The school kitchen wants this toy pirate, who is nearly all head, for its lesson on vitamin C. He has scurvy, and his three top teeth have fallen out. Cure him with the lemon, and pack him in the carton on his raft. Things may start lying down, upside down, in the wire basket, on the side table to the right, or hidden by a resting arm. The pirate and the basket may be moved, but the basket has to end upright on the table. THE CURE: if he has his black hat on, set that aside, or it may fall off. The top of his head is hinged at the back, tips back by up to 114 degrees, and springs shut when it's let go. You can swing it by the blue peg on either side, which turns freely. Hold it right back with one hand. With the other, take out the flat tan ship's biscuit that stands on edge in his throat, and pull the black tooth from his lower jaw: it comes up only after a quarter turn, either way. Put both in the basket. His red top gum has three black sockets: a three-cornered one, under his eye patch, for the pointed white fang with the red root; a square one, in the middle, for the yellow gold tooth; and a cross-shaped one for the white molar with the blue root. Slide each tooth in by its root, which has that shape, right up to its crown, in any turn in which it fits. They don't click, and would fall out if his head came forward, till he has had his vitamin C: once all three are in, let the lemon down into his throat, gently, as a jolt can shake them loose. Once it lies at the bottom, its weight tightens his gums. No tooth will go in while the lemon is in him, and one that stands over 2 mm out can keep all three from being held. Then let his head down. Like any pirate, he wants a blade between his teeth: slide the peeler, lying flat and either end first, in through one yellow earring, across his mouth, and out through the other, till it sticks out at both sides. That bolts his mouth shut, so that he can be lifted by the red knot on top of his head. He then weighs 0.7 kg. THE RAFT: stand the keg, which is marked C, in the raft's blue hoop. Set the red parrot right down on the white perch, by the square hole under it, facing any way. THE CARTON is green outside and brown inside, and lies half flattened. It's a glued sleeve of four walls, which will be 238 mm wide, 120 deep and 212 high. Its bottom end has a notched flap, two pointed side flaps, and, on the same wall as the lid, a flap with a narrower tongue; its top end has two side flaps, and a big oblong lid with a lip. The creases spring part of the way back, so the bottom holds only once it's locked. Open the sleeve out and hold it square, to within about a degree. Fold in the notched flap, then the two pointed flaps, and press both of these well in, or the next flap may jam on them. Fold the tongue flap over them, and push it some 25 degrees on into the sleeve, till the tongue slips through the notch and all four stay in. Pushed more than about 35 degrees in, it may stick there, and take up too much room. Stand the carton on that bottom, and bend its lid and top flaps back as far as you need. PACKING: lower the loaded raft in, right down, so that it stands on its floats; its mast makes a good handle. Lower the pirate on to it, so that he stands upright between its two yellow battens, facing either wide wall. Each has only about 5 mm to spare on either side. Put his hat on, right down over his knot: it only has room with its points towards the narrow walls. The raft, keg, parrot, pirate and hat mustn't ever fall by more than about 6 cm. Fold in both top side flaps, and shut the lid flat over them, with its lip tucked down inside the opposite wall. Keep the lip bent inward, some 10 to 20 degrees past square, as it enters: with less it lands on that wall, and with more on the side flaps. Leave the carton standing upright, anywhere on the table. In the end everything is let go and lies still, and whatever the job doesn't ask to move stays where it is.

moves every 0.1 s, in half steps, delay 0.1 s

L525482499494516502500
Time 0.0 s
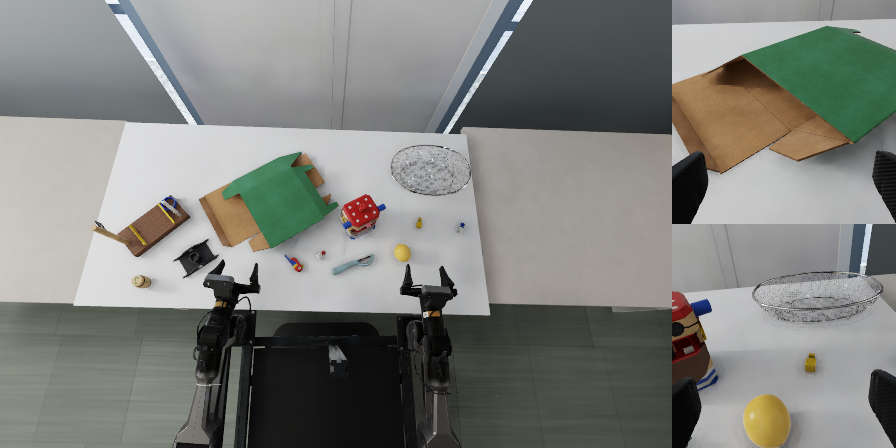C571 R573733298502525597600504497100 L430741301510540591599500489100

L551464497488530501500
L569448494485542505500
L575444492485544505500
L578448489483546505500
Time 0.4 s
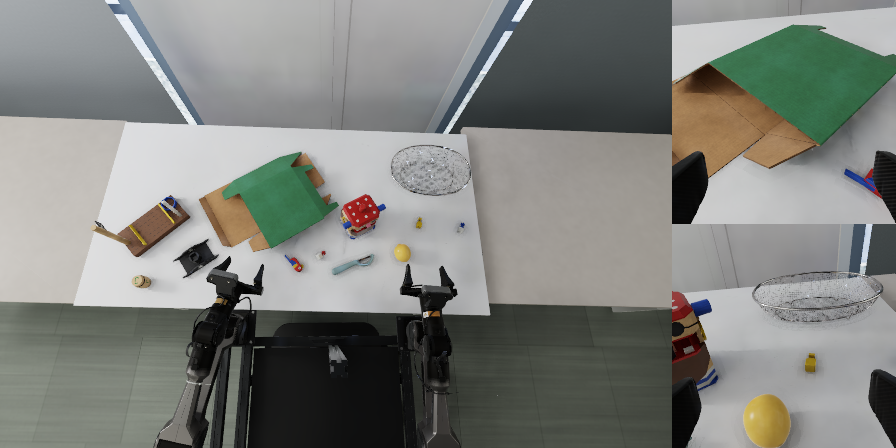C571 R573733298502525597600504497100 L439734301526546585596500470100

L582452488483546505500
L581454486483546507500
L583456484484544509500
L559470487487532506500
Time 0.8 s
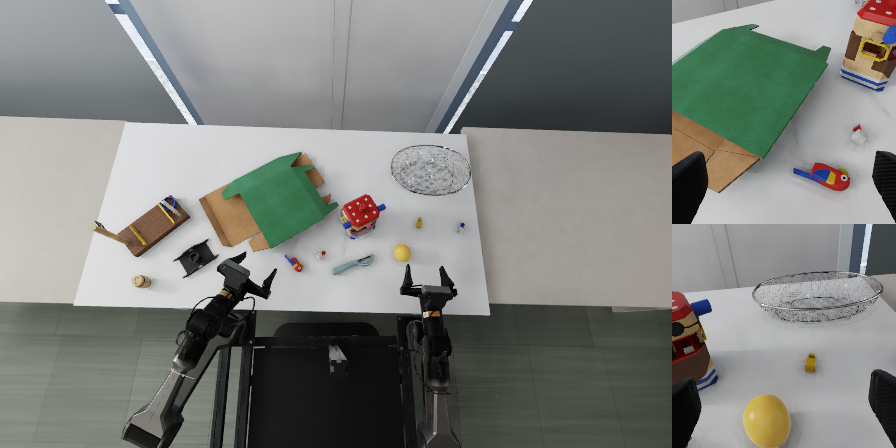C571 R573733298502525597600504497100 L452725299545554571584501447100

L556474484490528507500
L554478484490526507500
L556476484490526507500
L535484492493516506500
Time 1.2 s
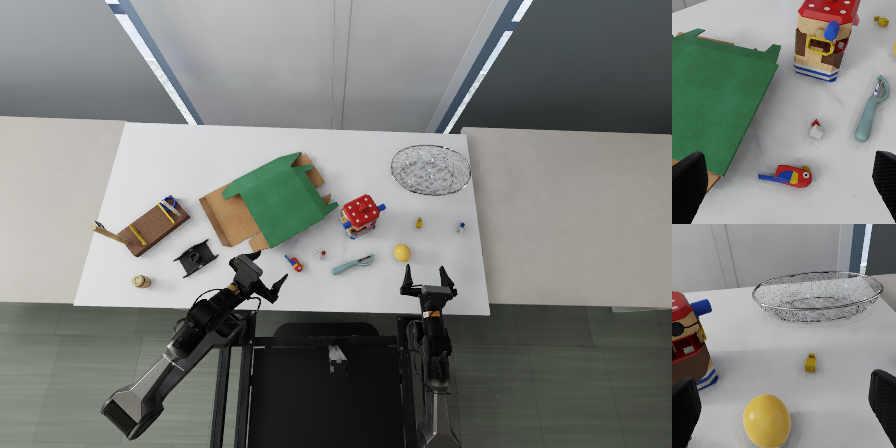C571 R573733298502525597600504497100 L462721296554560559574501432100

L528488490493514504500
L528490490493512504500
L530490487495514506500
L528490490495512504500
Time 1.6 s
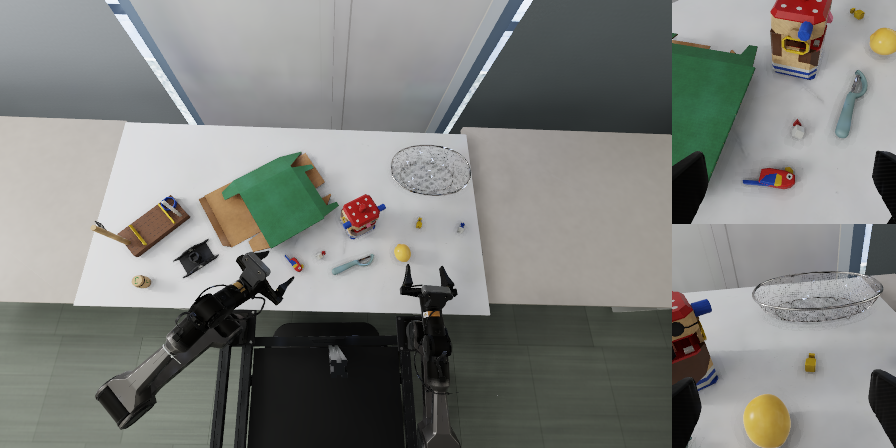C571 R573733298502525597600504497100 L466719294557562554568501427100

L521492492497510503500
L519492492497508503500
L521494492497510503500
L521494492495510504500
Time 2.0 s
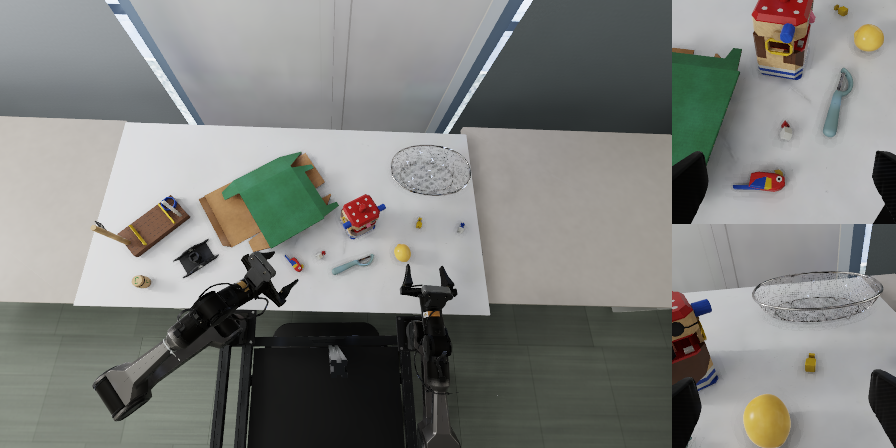C571 R573733298502525597600504497100 L469718294558564551565501424100

L517494493497508503500
L513496494496506501500
L509498495
L505498496
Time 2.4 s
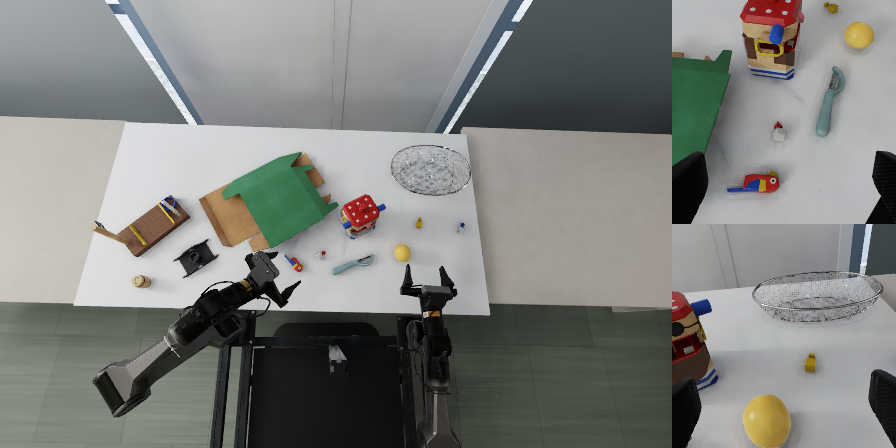C571 R573733298502525597600504497100 L470717293559565548563501422100

L504498499
hold
L504500499
L504500499
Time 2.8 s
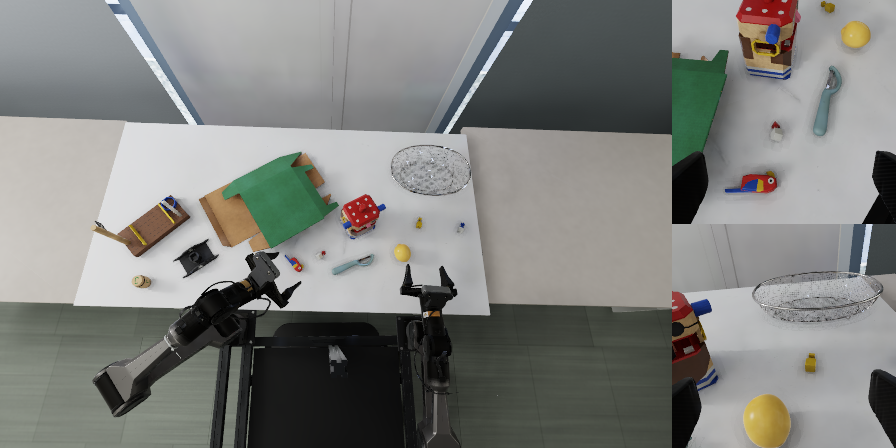C571 R573733298502525597600504497100 L471717293559565548562501422100

hold
hold
L517524509496498516460
L532546518494496529460
L540562528493492540460
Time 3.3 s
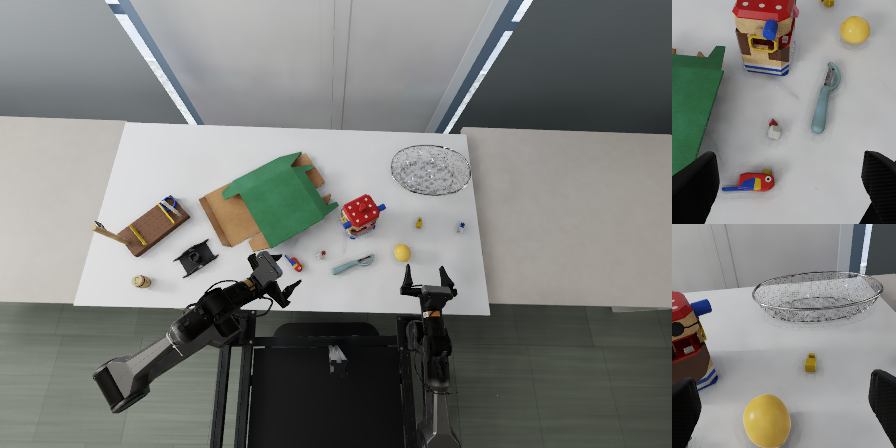C571 R573733298502525597600504497100 L474722294552572546562504422061

L539566532494490542467
L538566530494490542480
L540566530494492543493
L540568528494492543500
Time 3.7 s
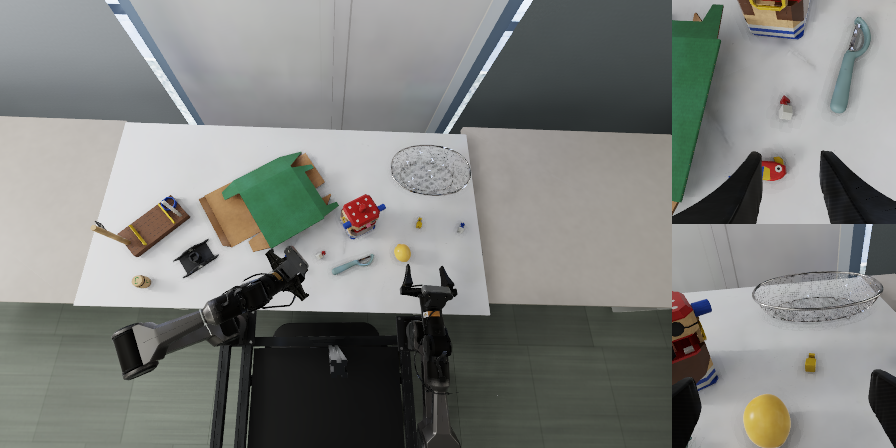C571 R573733298502525597600504497100 L480733299533584543563515424035

L540568528494492543500
L540566528494494543500
L538566528494494543500
L537566527494494543500
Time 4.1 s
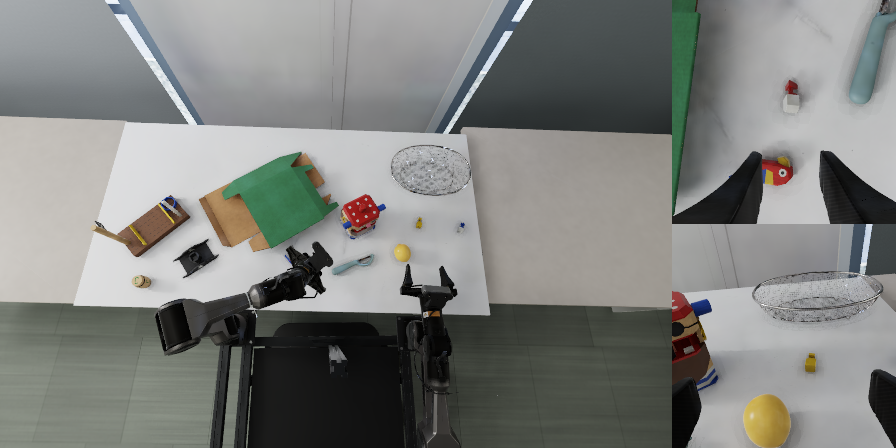C571 R573733298502525597600504497100 L488745303509591540561527425035

L535566525494492543500
L522542517498494530500
L515538514498496530500
L515534514498496528500
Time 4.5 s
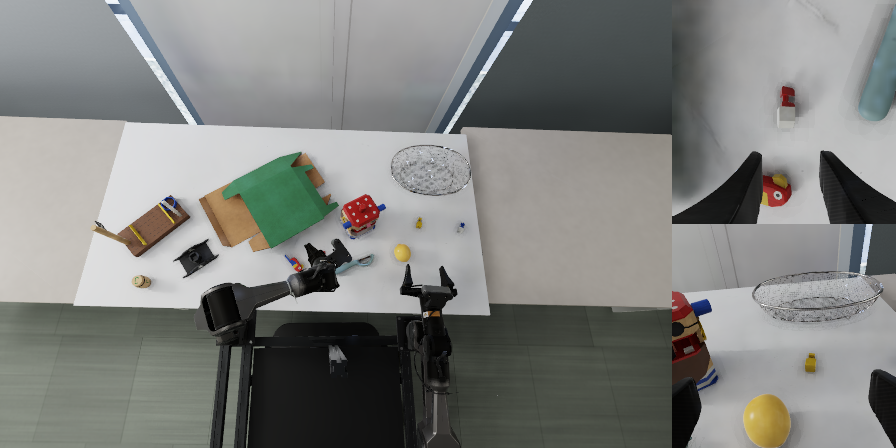C571 R573733298502525597600504497100 L494756307489592537556536426035

L517536516498496528500
L509524510500498521500
L500520508501498516500
L496518507500498515500
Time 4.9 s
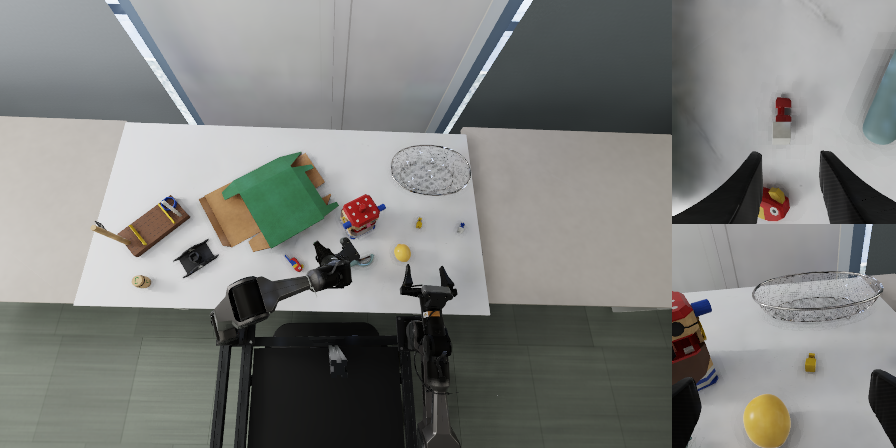C571 R573733298502525597600504497100 L496761309478591535554541426035

L494518508500498515500
L492516509500498513500
L492512509501498512500
L492510509501500510500
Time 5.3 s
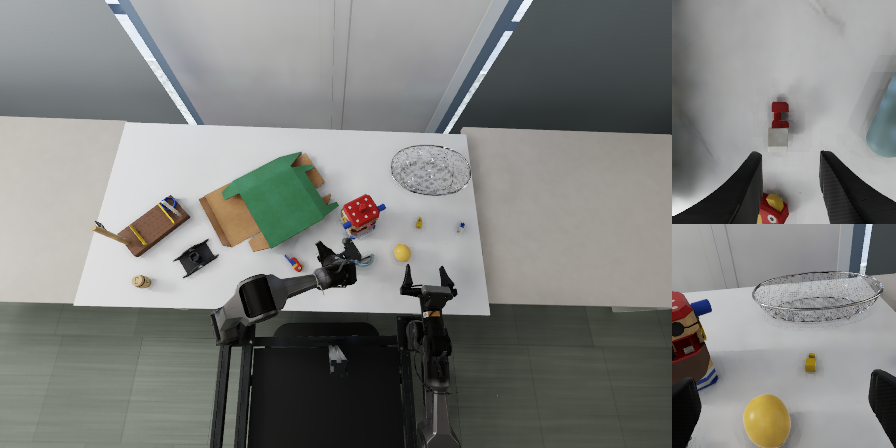C571 R573733298502525597600504497100 L496764310473590534552543426035

L492510509501498510500
L492510509501498510500
L492504507502500508500
L492498507502500506500
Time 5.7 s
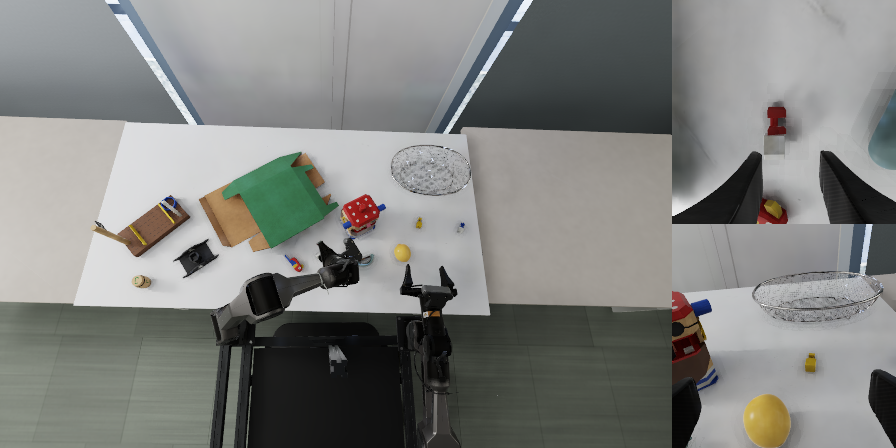C571 R573733298502525597600504497100 L496767311470589534551545426035

L493494506
L493496504
L493496504
L491496505
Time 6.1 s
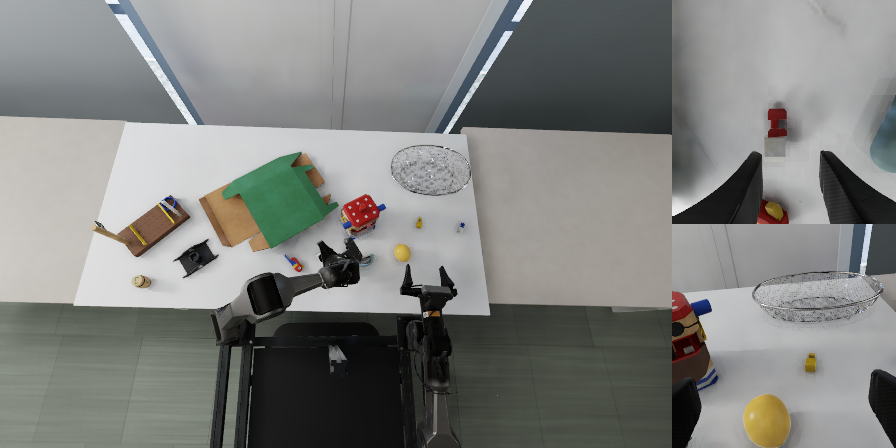C571 R573733298502525597600504497100 L496767311470589534551545426035

L491496505
L493494504
L492496502
L493496504
L493496504
L492496502
L490494503
L483506511498494507500
L474514518495490510500
L476514518495490510500
L477516513498494507500
L481518508
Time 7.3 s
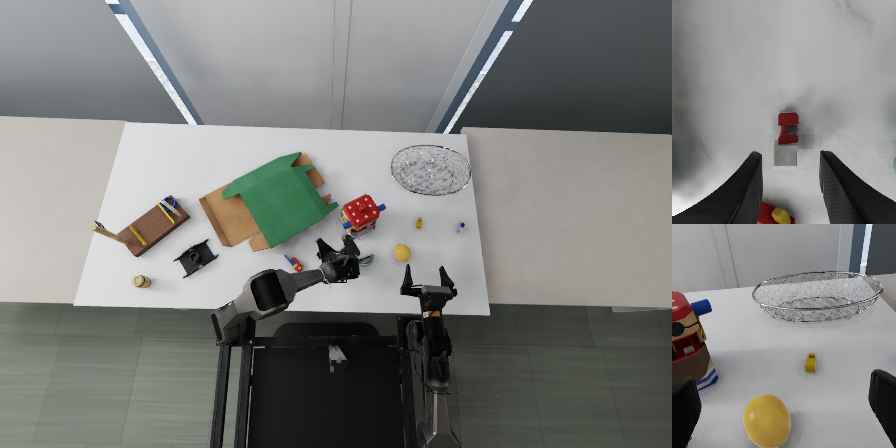C571 R573733298502525597600504497100 L494769313466589531552545428035

L483518507
L485518506
L485516506
L485516506
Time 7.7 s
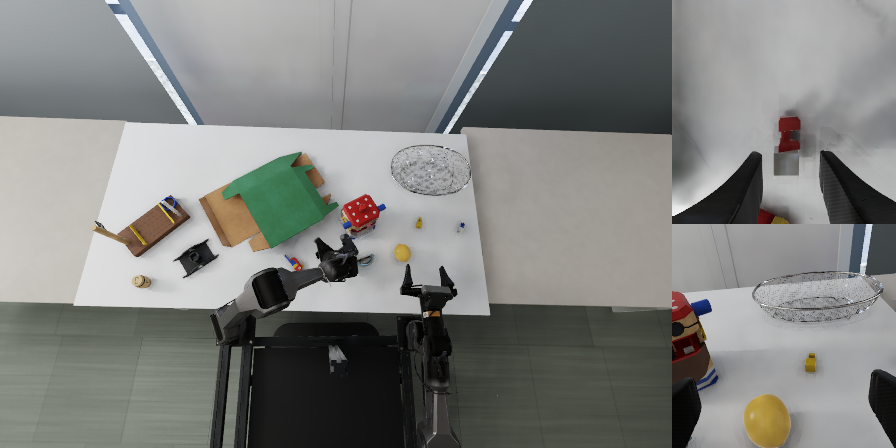C571 R573733298502525597600504497100 L493772314465589530552545427035

L483516507
L484518509
L485514506
L489508505501498502495
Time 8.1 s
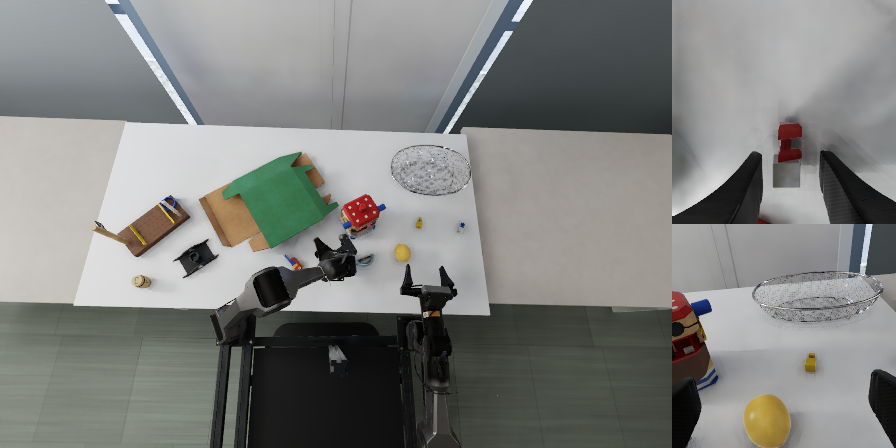C571 R573733298502525597600504497100 L492774315466589530552545427035

L488506503501498502495
L488504501501498504490
L490504501501498504490
L490504501501498504490
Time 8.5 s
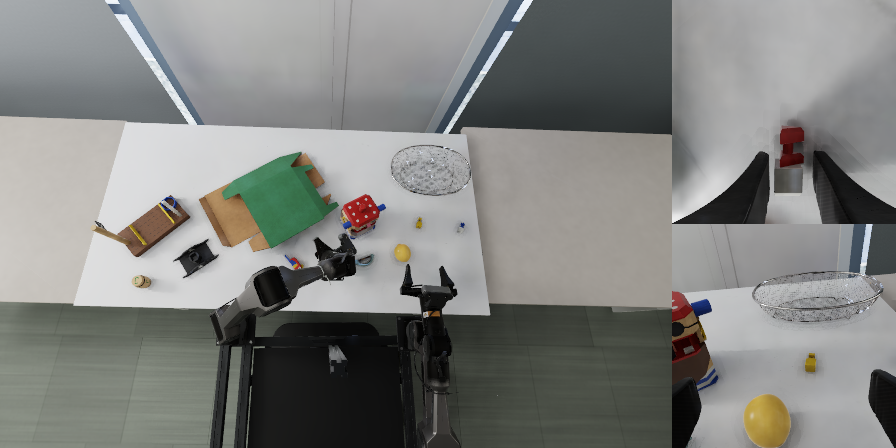C571 R573733298502525597600504497100 L492775315465589530552545428023

L490502501501498502490
L492500500501498502490
L492500500501500502492
L492500500501500502492
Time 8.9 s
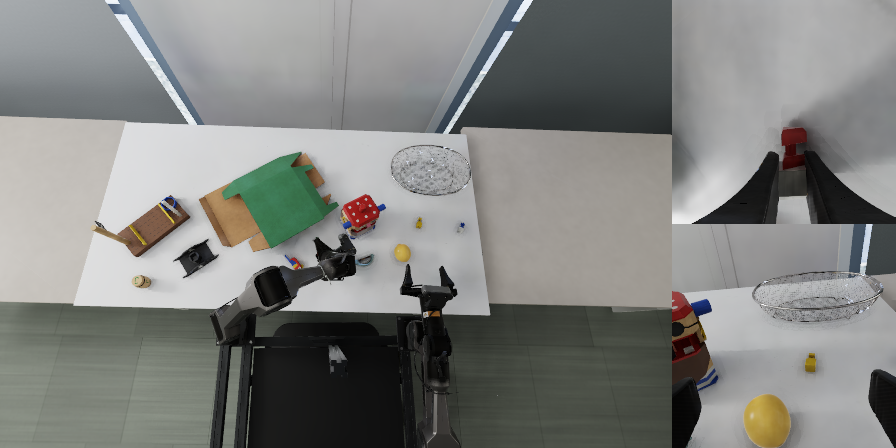C571 R573733298502525597600504497100 L491775315465589530552545428016

L492500500501498502495
L492500500501500502505
L492500500
L492500500
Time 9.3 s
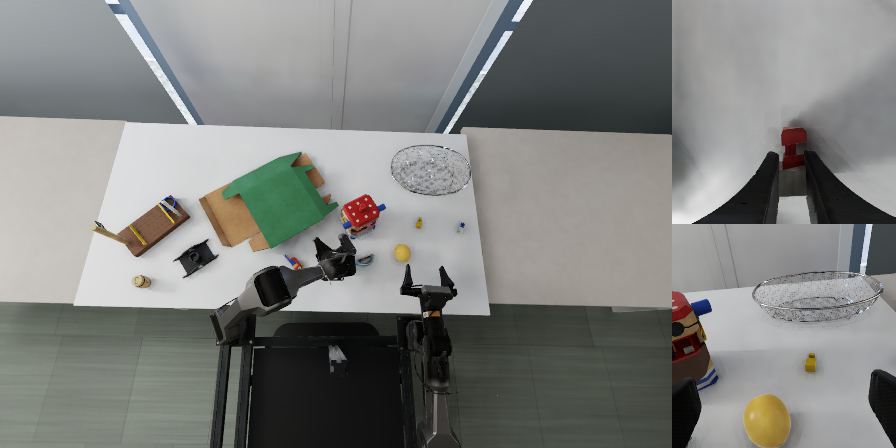C571 R573733298502525597600504497100 L491775315465589530552545428016

L492500500
L492500500
L492500500
L492500500
L494500500
L496500499
hold
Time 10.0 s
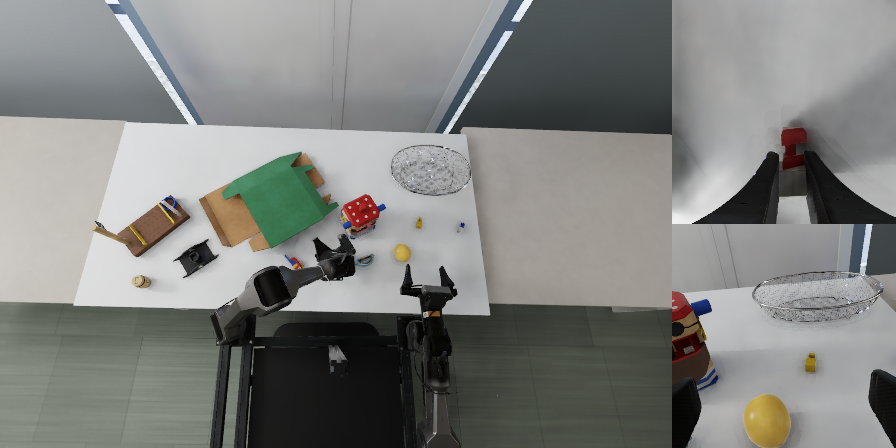C571 R573733298502525597600504497100 L490775315464588531552546428016

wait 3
L497470497500494500500
L494440493501492498500
L483440484504478493500
L479452477506466486500
L475476472507456481500
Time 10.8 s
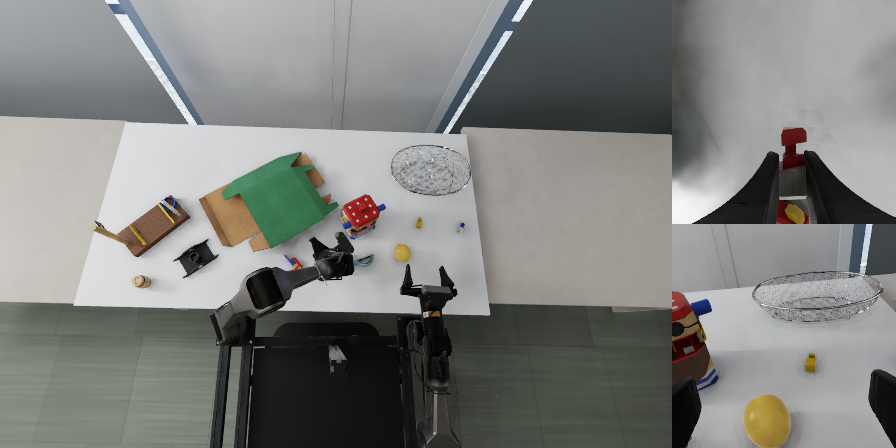C571 R573733298502525597600504497100 L487767313465589528562545436016

L474490470507452481500
L482496476507452481500
L490498480508454479500
L496498487508454477500
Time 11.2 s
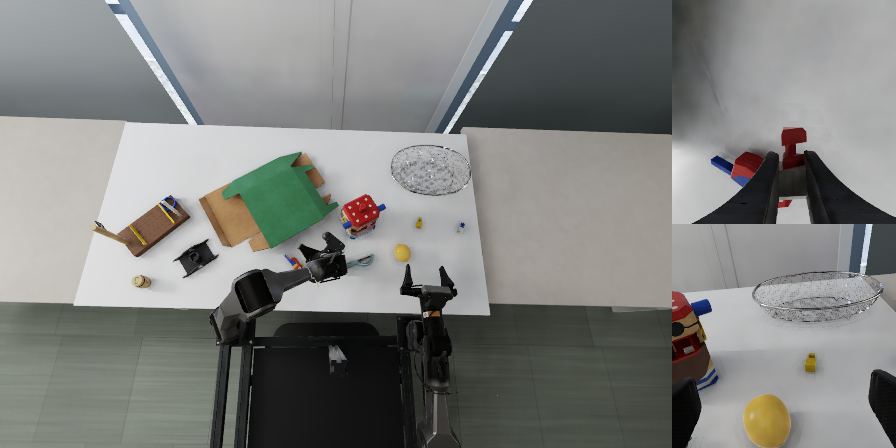C571 R573733298502525597600504497100 L483767309465591523578542454016

L499498488510454476500
L502498493510454476500
L507496496510454478500
L511496501508454479500
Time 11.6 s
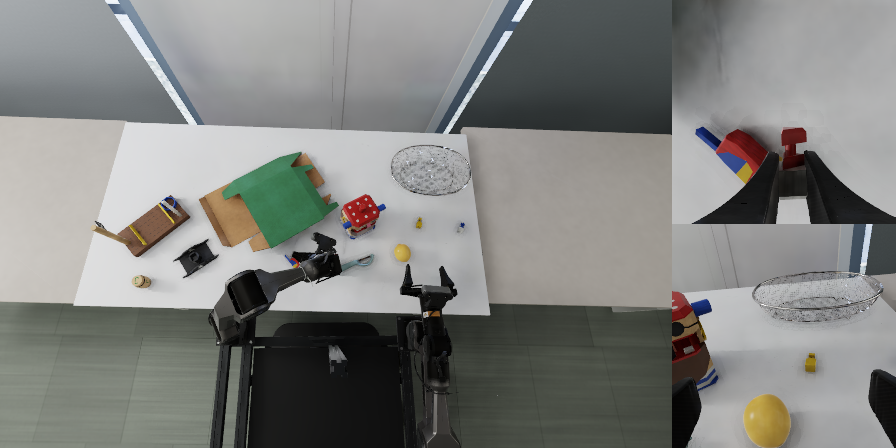C571 R573733298502525597600504497100 L482768308470593520591534478016

L513496502508454479500
L519496507508454477500
L522496510510452476500
L527496515510452476500
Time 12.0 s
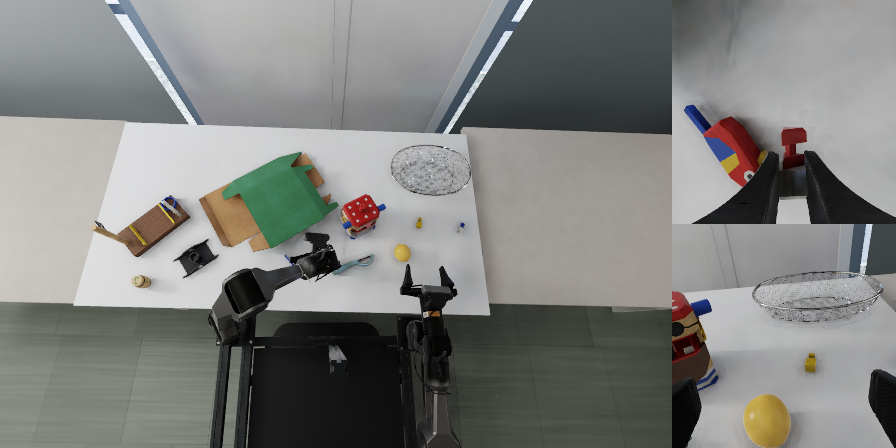C571 R573733298502525597600504497100 L482768308474595516597525505016

L532496518510454476500
L540494524510454476500
L544496529510454476500
L549498533510454478500
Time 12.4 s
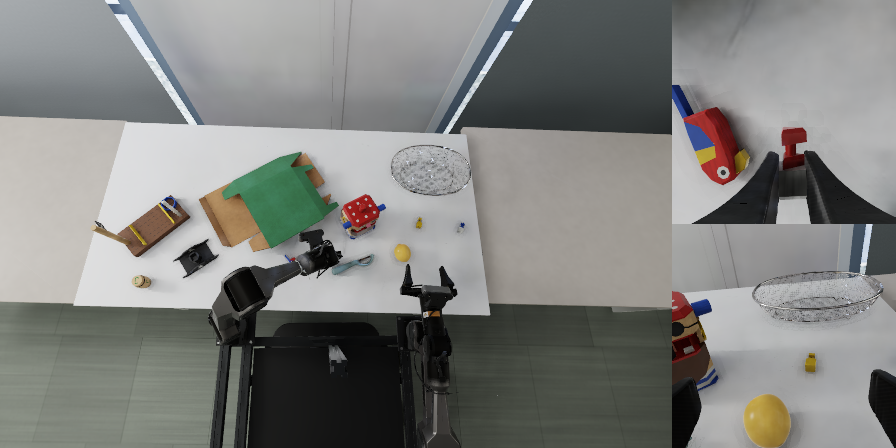C571 R573733298502525597600504497100 L486768311480597516594514531016

L552500535510454478500
L541500525506468484500
L533508521504476486500
L530516518503482489500
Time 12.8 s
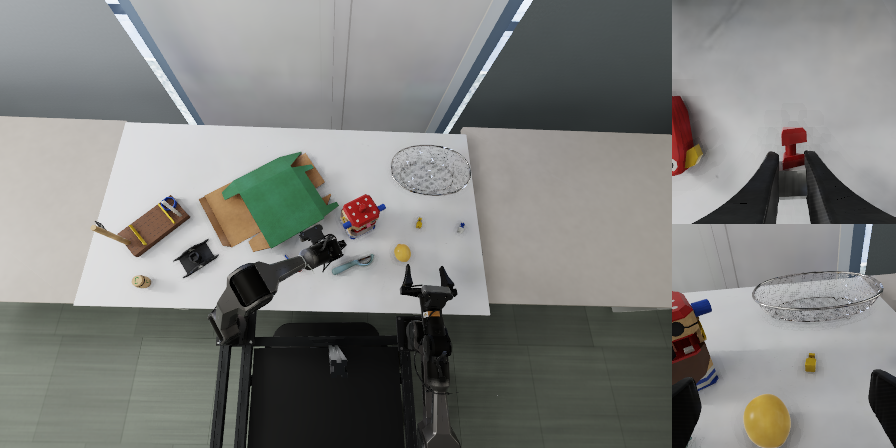C571 R573733298502525597600504497100 L491769315485598516586505550016

L530518518505482490500
L527514515503486491500
L522512512502492493500
L517512509503498495500
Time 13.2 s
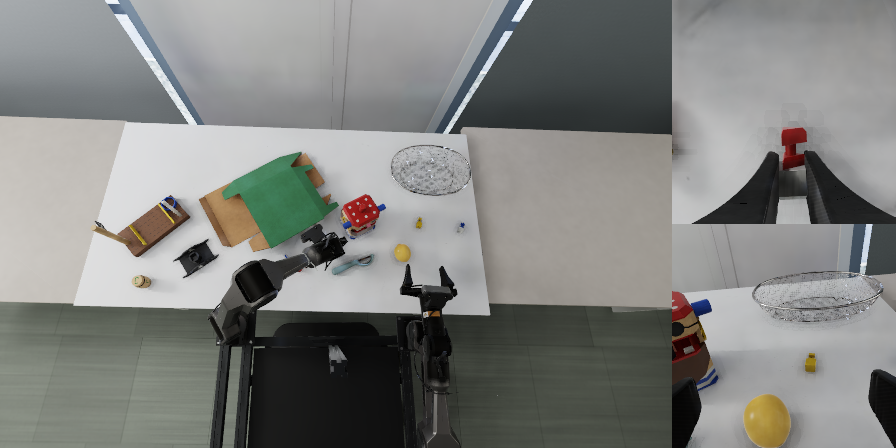C571 R573733298502525597600504497100 L493772317486598516582502557016

L514514506
L514514506
L512516505
L509514503
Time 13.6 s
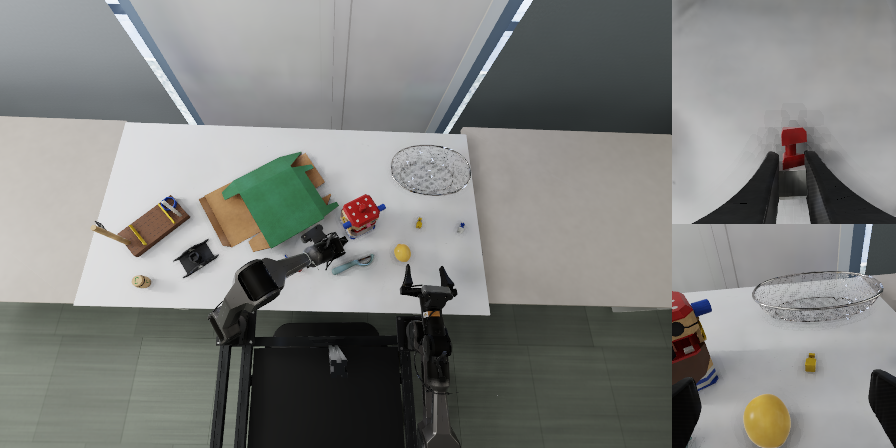C571 R573733298502525597600504497100 L494774317487598516581501558016

L507508502501502498518
L505504503502502499518
L505502503500502500511
L505500503
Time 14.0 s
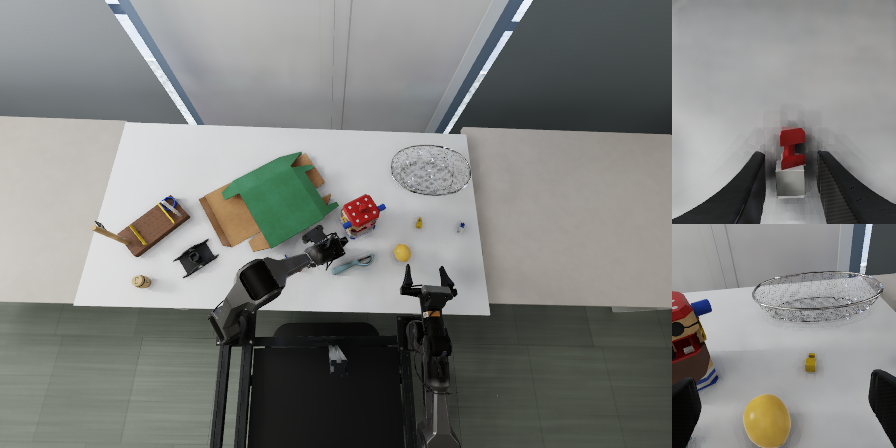C571 R573733298502525597600504497100 L495775318488598516581500558033

L505500503
L505500503
L505500503
L505498503
L505498503
L505498503
L505498503
L505498503
L505498503
L505498503
L504498501
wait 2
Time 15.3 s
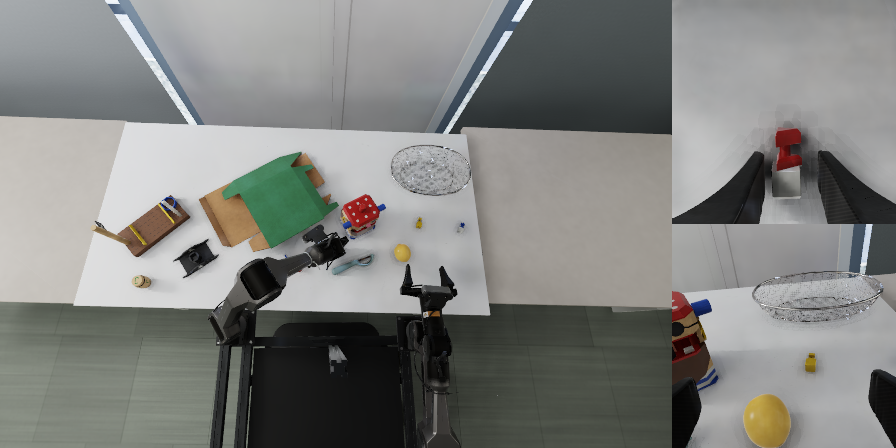C571 R573733298502525597600504497100 L495776318488598516581500558033

hold
L500468492502506499500
L502436485504510499500
L495430483510524497513
L489438483515536495513
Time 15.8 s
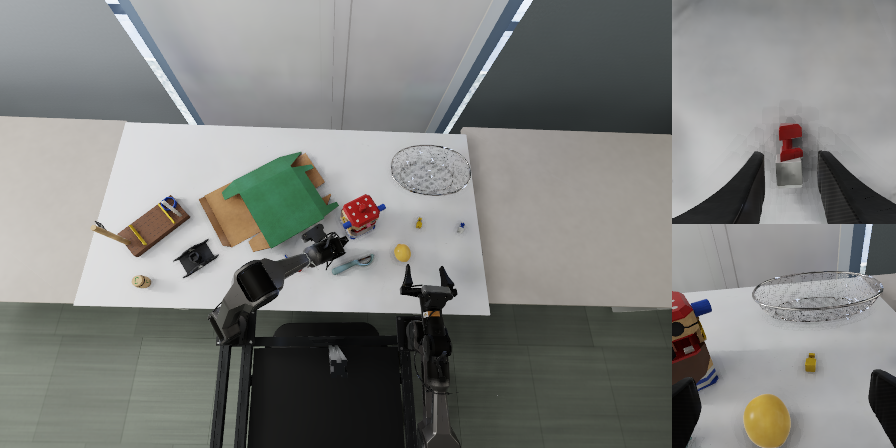C571 R573733298502525597600504497100 L495769317490598518584498555038

L485454486518544497507
L487464491520546496500
L497464497521548494500
L502464499521548494500
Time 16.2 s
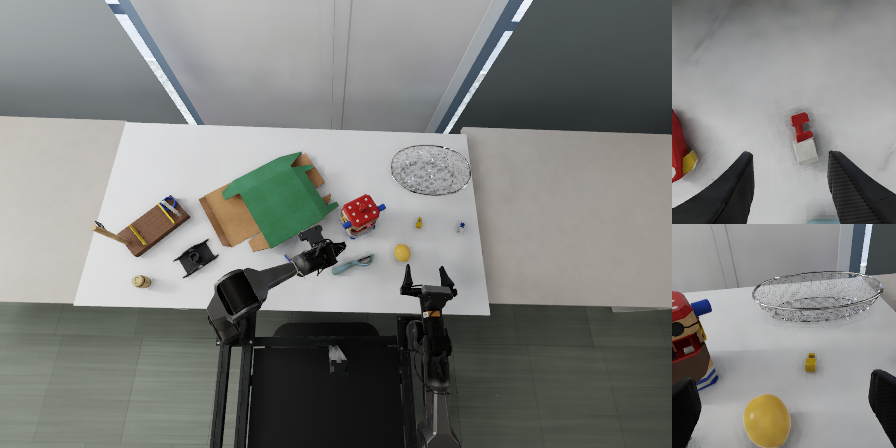C571 R573733298502525597600504497100 L491762315496596529594494534045

L507464502521548494500
L510464505521548494500
L513462509521548494500
L515462510521550494500
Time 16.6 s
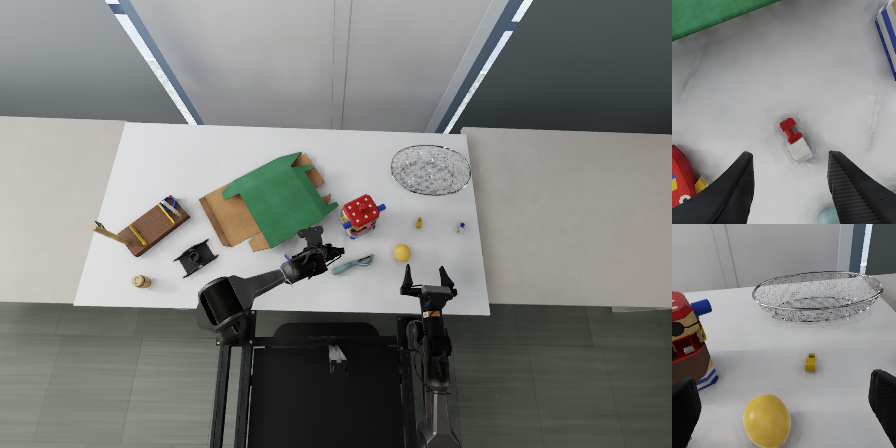C571 R573733298502525597600504497100 L492756317508592539599489504045

L518462511521548494500
L519462515521548492500
L520462517521548492500
L520462519521548494500
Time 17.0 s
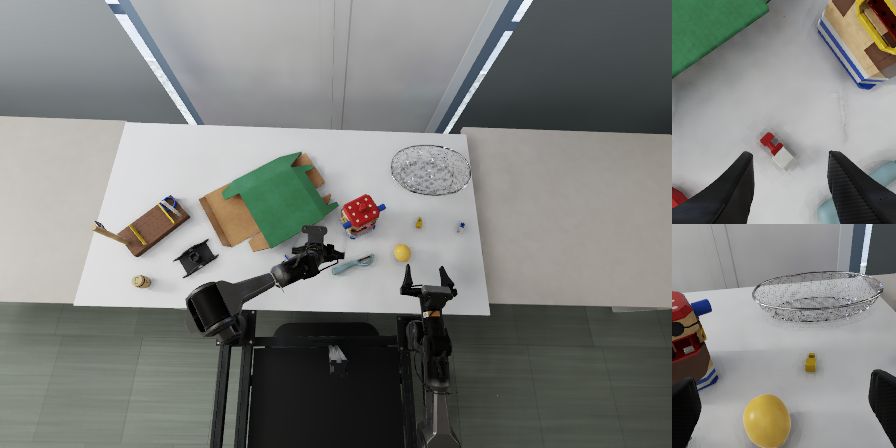C571 R573733298502525597600504497100 L495751319520588544597488480045

L522462518521546494500
L522462518519546492500
L524460518519546492500
L524460518519546492500
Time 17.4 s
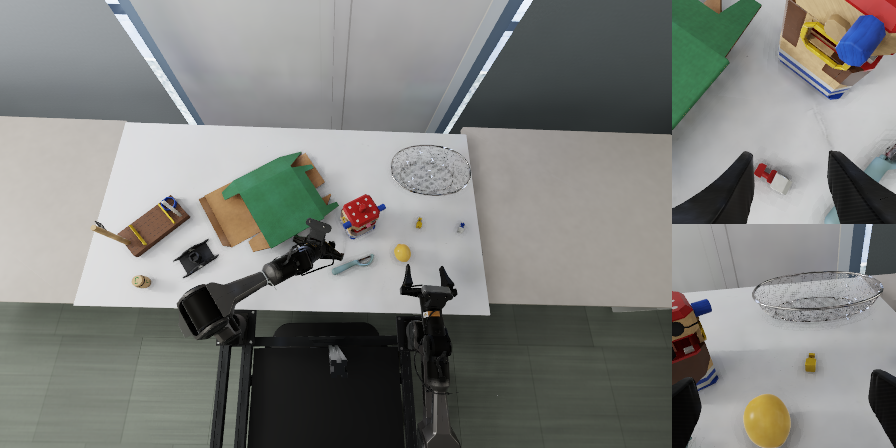C571 R573733298502525597600504497100 L498746323535582545587490451045

L524460518521546492500
L525456520522544489500
L525454522522544489500
L523452522522544489500
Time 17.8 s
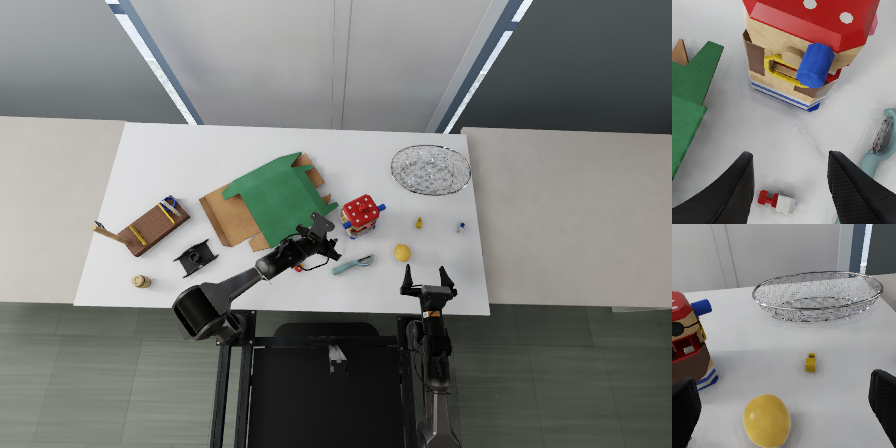C571 R573733298502525597600504497100 L501742325548578540571493430045

L523450522524544489500
L521450523524544489500
L520466519519532492500
L521484515513520494500
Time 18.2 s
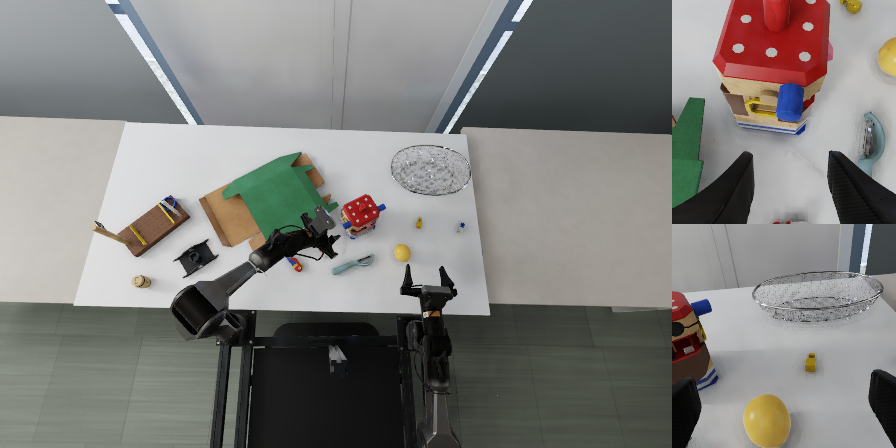C571 R573733298502525597600504497100 L504736328560572536554498416045

L518498511505510496500
L516504512503506497500
L514502513503504497500
L514502513503504497500
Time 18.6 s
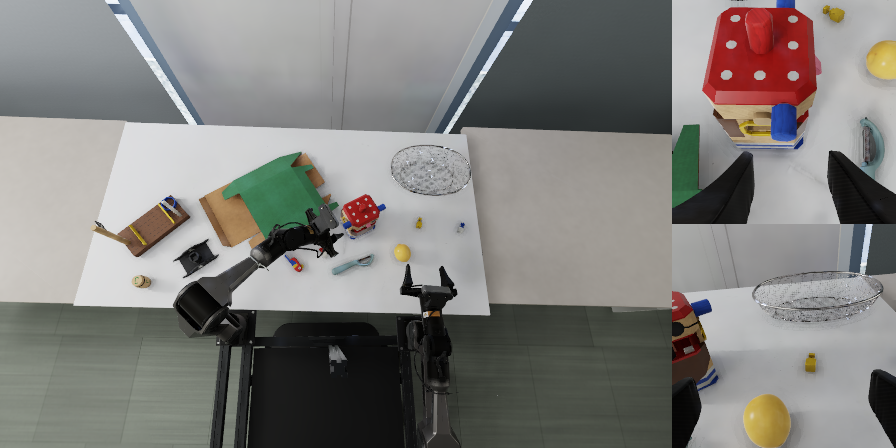C571 R573733298502525597600504497100 L507737329562570534548500412045

L512500511
L507498508
L502496508
L502494508
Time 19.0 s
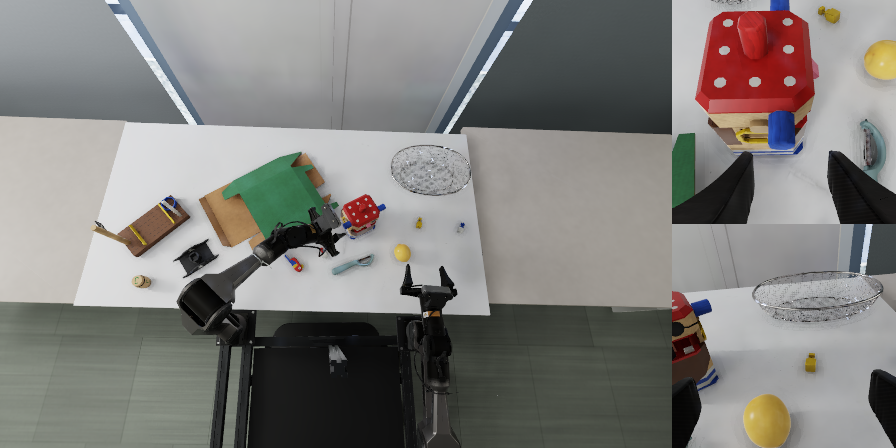C571 R573733298502525597600504497100 L508738330563570533546500411045

L500494506
L500494506
L500494506
L500494506
L500494506
L500494506
L500494506
L502494506
L501496504
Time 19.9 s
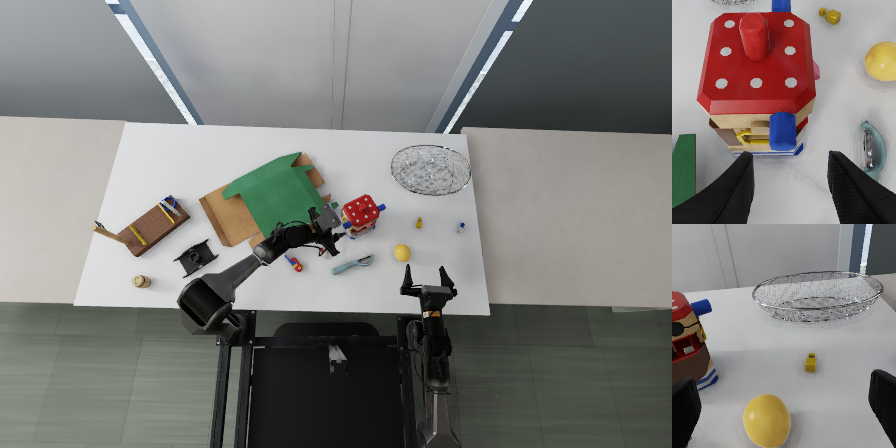C571 R573733298502525597600504497100 L508737330563570534547500412045

L501496504
L501498504
L499498504
L499498504
L499498504
L499498504
hold
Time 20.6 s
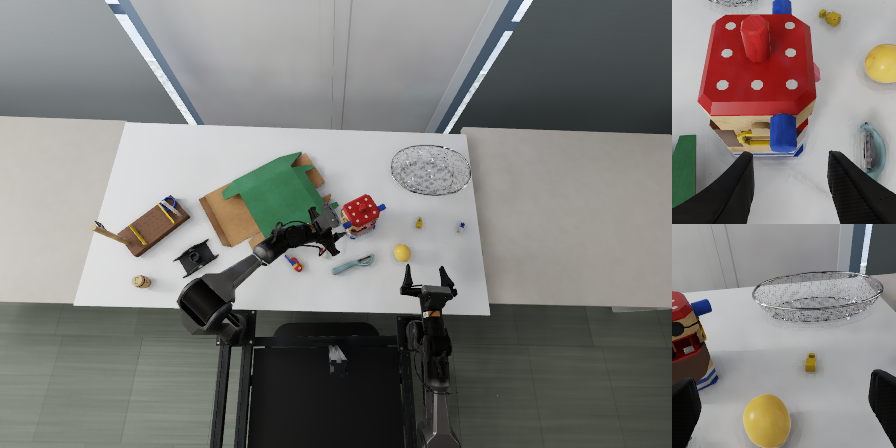C571 R573733298502525597600504497100 L508737330563569534547500412045

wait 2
L509512510
L517522514
L519524513
L519522509
L519518507
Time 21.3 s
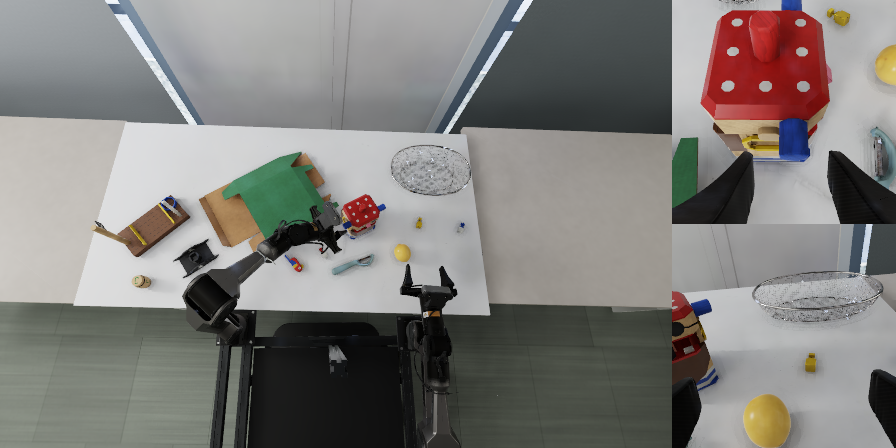C571 R573733298502525597600504497100 L510741334563569535549500413045

L518516505
L518514503
L517512501
L518512499
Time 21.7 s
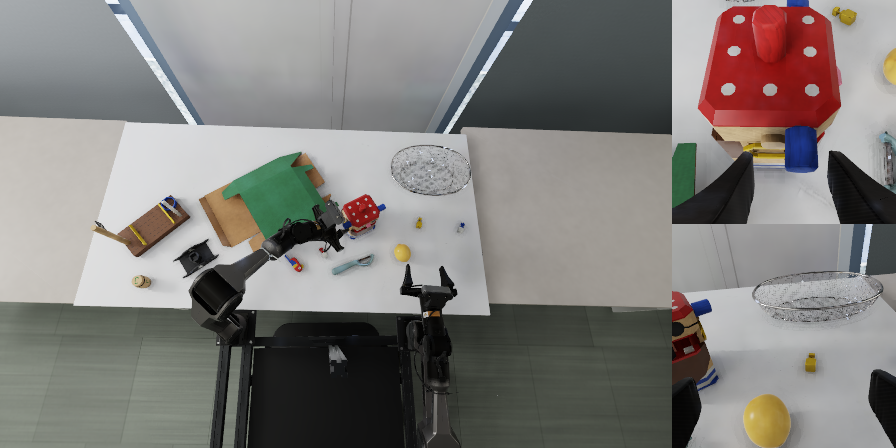C571 R573733298502525597600504497100 L511743335563569535549500413045

L518512499
L516508497
L512504497500504500460
L508500493500504500460
